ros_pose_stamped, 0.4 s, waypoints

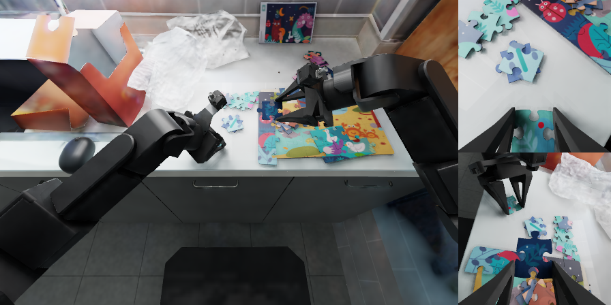R 513 -89 100, 21 76 -61, 95 -1 32, 41. L 493 54 13, 41 -49 -77, -77 -64 0, 41. Base. Camera 219 25 430, 50 0 -87, -1 -100 0
right_pose: {position: {x: 0.5133, y: -0.0890, z: 0.0996}, orientation: {x: -0.588, y: -0.679, z: -0.397, w: 0.190}}
right_gripper: {position: 0.0412}
left_pose: {position: {x: 0.4928, y: 0.0542, z: 0.0134}, orientation: {x: 0.852, y: -0.397, z: 0.308, w: 0.146}}
left_gripper: {position: 0.0411}
base: {forward: 0.0000, left: 0.0000, turn_left: 0.000}

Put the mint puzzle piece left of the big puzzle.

right_pose: {position: {x: 0.5148, y: -0.0874, z: 0.1075}, orientation: {x: -0.583, y: -0.680, z: -0.403, w: 0.189}}
right_gripper: {position: 0.0367}
left_gripper: {position: 0.0359}
